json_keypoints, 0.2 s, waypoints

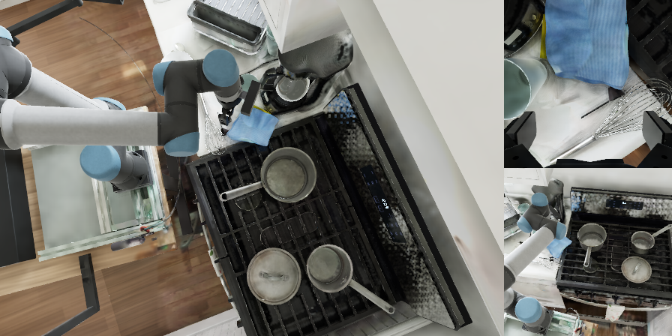R 452 64 231, 5 5 -100, -57 -82 -7, 85. Camera 427 -270 1092, 4 15 -99, 97 -25 0
{"arm": {"points": [446.4, 58.2, 350.6, 481.7, 107.3, 234.4, 422.0, 21.3, 227.3]}}

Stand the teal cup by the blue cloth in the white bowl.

{"arm": {"points": [493.5, 116.7, 290.9, 527.0, 173.2, 177.6, 474.2, 83.3, 165.8]}}
